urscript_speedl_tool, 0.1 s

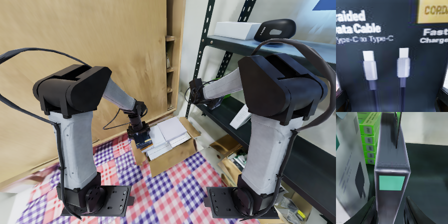R 296 369 470, 82 35 46, 51 -8 -86, 29. L -183 552 317, -1 100 -7, 89 4 46, 83. Camera 863, 0 72 70, 100 0 0

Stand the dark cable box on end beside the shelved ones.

speedl(in_tool([-0.036, 0.012, -0.127, 0.00, -0.02, -0.08]), a=5) # right
rq_move(178) # right
speedl(in_tool([0.004, 0.063, -0.060, -0.30, 0.12, 0.29]), a=5) # left
rq_move(84) # left
